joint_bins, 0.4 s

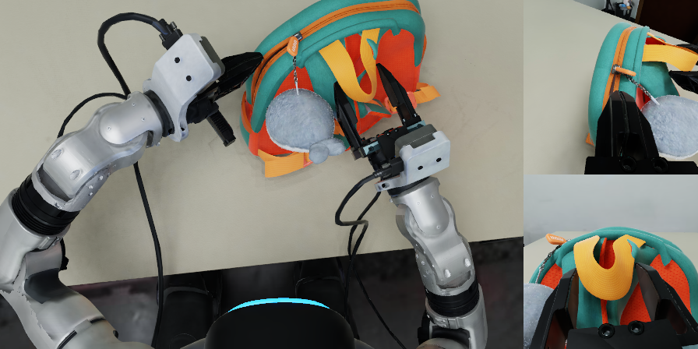R joints -20 -32 -6 -40 43 38 -3, 338 -99 225, 89 43 14, 43 -90 -1, 48. L joints -68 54 -23 -11 -80 49 -7, 353 21 252, 57 -78 -28, -81 -59 0, 0. Camera 115 10 914, 17 0 -99, 1 -100 0

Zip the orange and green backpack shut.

128 128 128 128 128 128 128 19 128 128 128 128 128 128 128 159
